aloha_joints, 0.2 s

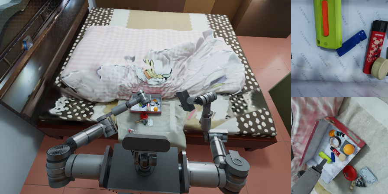R joints 147 -79 -100 -100 34 117 82, 542 -226 272, 51 26 -82, -66 -49 -57, 80. L joints -134 -107 148 -61 -14 88 -63, 614 56 92, 31 -2 -95, 7 -100 5, 80. Camera -112 5 1263, 56 2 -83, 6 -100 2
[-2.340, -1.876, 2.585, -1.070, -0.236, 1.544, -1.100, 1.00, 2.569, -1.375, -1.752, -1.742, 0.588, 2.044, 1.431, 1.00]

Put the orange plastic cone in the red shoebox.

[-2.340, -1.876, 2.586, -1.066, -0.236, 1.549, -1.102, 1.00, 2.565, -1.375, -1.758, -1.743, 0.586, 2.040, 1.427, 1.00]
